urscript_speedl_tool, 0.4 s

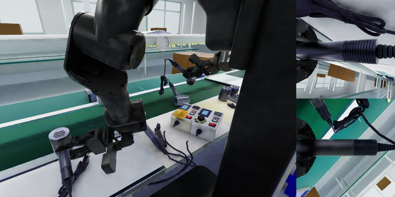R 286 272 1100, -43 37 82, 50 -66 56, 33. L -309 388 407, -96 25 -13, -22 -95 -23, 34. Camera 459, 0 40 92, 100 0 0

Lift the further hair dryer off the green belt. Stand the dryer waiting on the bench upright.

speedl(in_tool([-0.049, -0.027, 0.020, 0.03, -0.04, -0.20]), a=5) # right
rq_move(255) # right
speedl(in_tool([-0.009, -0.019, 0.002, 0.00, 0.00, 0.00]), a=5) # left
rq_move(255) # left
